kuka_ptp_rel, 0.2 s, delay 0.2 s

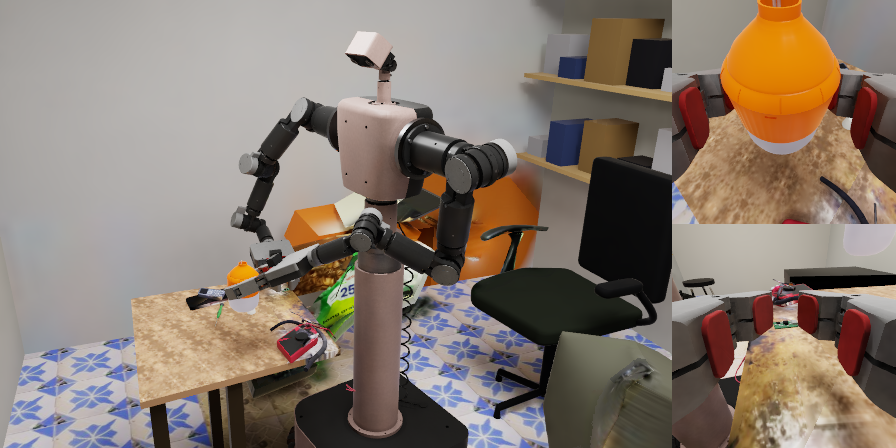R joints -63 61 -16 -19 24 -87 24, 245 -172 66, 25 96 -14, 97 -25 -4, 23. L joints -80 -105 141 -114 5 57 15, 458 -42 174, 51 -72 -47, -83 -56 -3, 73. Torso joints 55. Base. Camera 1026 1385 912, -50 -80 -34, -85 53 0

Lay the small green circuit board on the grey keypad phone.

R: PTP_REL {A1 -3.37, A2 -7.19, A3 6.74, A4 -9.91, A5 9.78, A6 9.46, A7 -3.47}
R: GRIP(22.2)
L: GRIP(71.6)
SET_base({forward 0.0, left 0.0, turn_left 0.05})
